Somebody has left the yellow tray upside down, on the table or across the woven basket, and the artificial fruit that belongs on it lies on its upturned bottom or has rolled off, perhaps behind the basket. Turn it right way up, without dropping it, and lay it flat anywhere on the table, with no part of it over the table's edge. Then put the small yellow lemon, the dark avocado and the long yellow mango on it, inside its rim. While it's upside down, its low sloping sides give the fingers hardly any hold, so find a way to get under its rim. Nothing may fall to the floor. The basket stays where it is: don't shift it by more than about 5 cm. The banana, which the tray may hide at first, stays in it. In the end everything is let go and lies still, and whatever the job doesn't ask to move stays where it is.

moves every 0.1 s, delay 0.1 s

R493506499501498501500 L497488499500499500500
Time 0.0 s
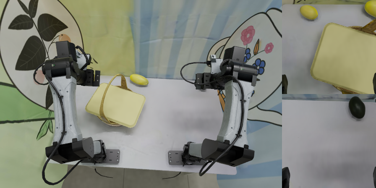C559 R572642351500588547600501499098 L435641355502588548600500495098

R486513498502497502500 L494476498501497500500
R470528498508498510500 L514468501507506499487
R455536498515501517500 L534468503512515498487
R442542503516503531500 L551476503510524498477
R436544509515504541500 L558480503509529498483
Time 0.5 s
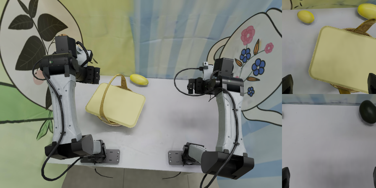C559 R564653353493581558600508501098 L440634354507587550599499488081

R431545514507502549488 L547491505507524499489
R427545511500497553488 L534502507505517499500
R428540503494494553485 L526508507503510499500
R430540494488491552490 L523513504501506499500
R439540481483490549486 L518509502501503499500
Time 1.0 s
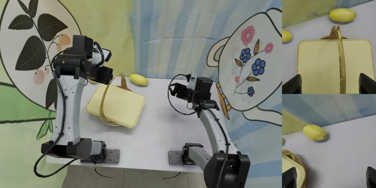C559 R540671364455552572581558509080 L456634357521584551593500462066

R447538472480490545490 L512506500
R458533465479491540486 L506501500
R466529463479492536490 L503499499
R474526463479493532493
R479525464479493528500
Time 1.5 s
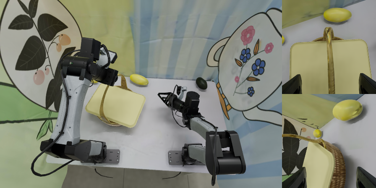C559 R524684357427527563541591508059 L460637357523584550592499460066

R479522472480491522500
R477519480482490518500
R476513490486491512500
R476510496489494507500
R480503501494496503500
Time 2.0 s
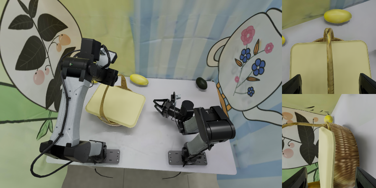C559 R516692351417517553517598495057 L460636357522583551592499461066

R484498507
R491495509
R495496508
R497495507
R497495506
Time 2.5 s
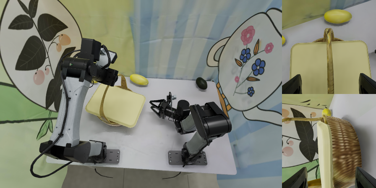C559 R512693350415518550515598491057 L460636357522583551592499461066

R497495505
R497495505
R497496504
R498497503
R499499502
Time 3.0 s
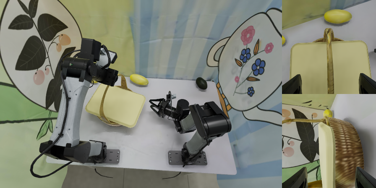C559 R511692352415517550515599492057 L460636357522583551592499461066

R500499501
hold
hold
R492500504 L499507501
R483500508501501501500 L499514501
R472503515 L499520499
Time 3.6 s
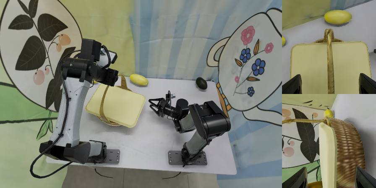C559 R509692352415516550515599493057 L461638357522583552592499461066

R467508521 L499521498
R472508521498503499500 L499519498
R480506519499504499500 L499517498
R488504514499504499500 L499512498
R491506509498503499500 L499509499
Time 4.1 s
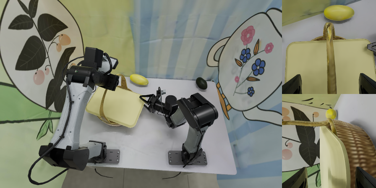C559 R497693359414515549514599495057 L461646357522583551592499461066

R496505505498502499500 L499504499500500500460
R499505503 L499501499500500500460
R501504502 L499499499500500500460
R501504501 L499499500501500500474
R501504500 L499499500501500500489
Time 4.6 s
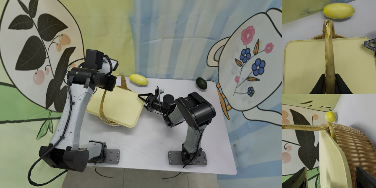C559 R495693361415515550514599494057 L461648357522583551592499461010

R501504500 L499499500500500500491
R501503500 L499499500500500501491
R501503500 L499499500500500500491
R500502500500501500460
R500501500500501500460
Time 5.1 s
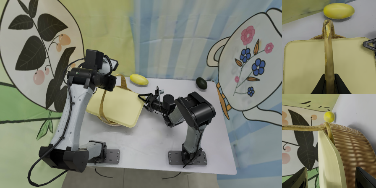C559 R495694361415517551515599493046 L461648357522583551592499461010

R500500500500500500465
R500500499500500500482
R501504498500500499484
R502506496500500498485
R502507496500500497485
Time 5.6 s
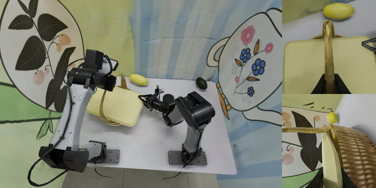C559 R495692362415514551512599493016 L461648357522583551592499461010

R502507496 L501501500
R502507496 L501503500
R502506497 L500505500
R502505497 L500507500
R502501497501500499490 L500507500
R501497498 L500507500
R500486500502499502490 L500507500
R499475500503499504490 L500507500
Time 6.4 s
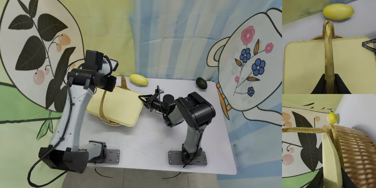C559 R495692362416514552512599493016 L461648357523582552592499461010

R497460501504499508490 L500507500
R496446503505499512490 L500507500
R485434504505497515488 L500507500
R474420505506495518488 L499507501
R494416497506496516489 L499507500
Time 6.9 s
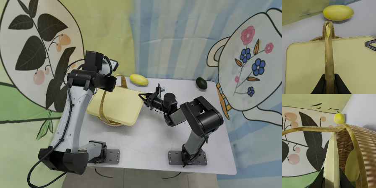C559 R494684361415511552510599494012 L461648357523582553592499461010

R521417489505499514490 L499506500
R542429484503501510490 L499506501
R551445482501501506491 L499506501
R550454480500499503491 L499506501
R545451478503496502491 L499506500
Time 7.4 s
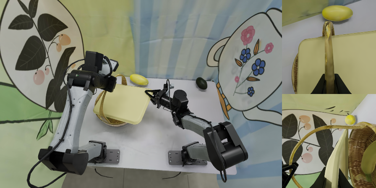C559 R506669356418512556509599492010 L461648357524581553592499460010

R541446477505495501491 L498505500
R539442477507494501491 L498504500
R532434479510493501491 L499504499
R528435481512492501492 L498503499
R519440485514492502492 L498503499
